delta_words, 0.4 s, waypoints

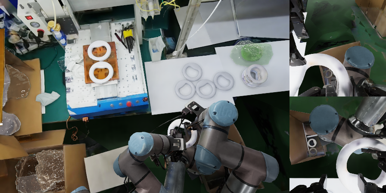R 227 848 105, 0 100 0, -99 0 -13, 60. L 171 891 27, 62 78 0, 0 1 -100, 27. Camera 1220, 0 96 28, 100 0 0

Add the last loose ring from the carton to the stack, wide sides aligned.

R right 0 close 1 L right 2 up 6 near 1 tipaway 0 close 27
